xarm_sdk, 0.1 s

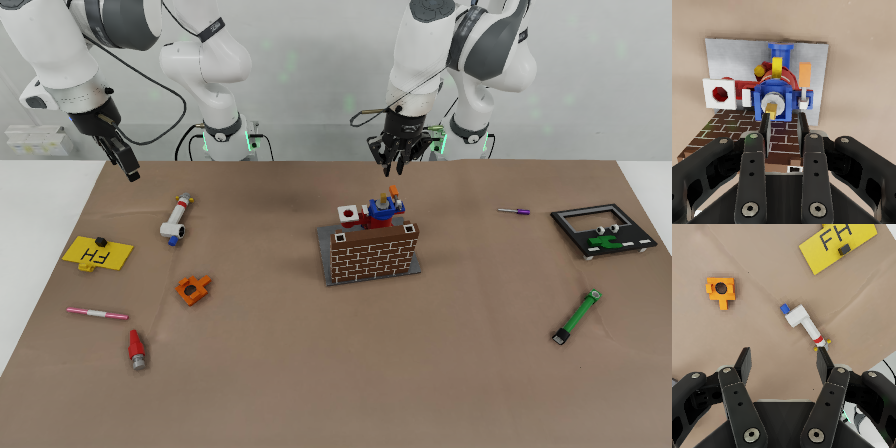R 481 -463 296, 0 -1 -100, -70 -72 1, 66. L 437 90 254, 2 -5 -100, -20 98 -5, 27. Camera 1058 -40 876, -60 1 -80, 0 100 1
right.set_servo_cartesian([480.7, -463.0, 296.1, 179.3, -0.4, -44.1])
right.set_gripper_position(637)
left.set_servo_cartesian([437.2, 89.6, 253.7, -177.0, 0.3, -168.3])
left.set_gripper_position(262)

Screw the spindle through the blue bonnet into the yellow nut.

right.set_servo_cartesian([480.5, -462.9, 295.8, 179.3, -0.4, -44.1])
left.set_servo_cartesian([455.2, 73.8, 235.1, -179.9, -0.3, -176.0])
left.set_gripper_position(261)
